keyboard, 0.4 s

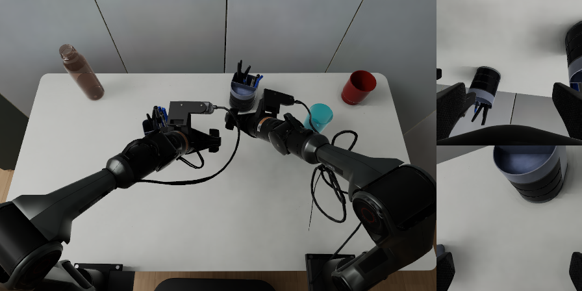R 75 733 393, -32 76 56, 92 40 -2, 98. L -56 699 329, 25 82 52, -97 20 15, 98. Camera 863, 0 92 40, 100 0 0

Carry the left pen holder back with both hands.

R> a5 f15 s43 i3 q4 L> a31 f2 s5 k1 q7 j3
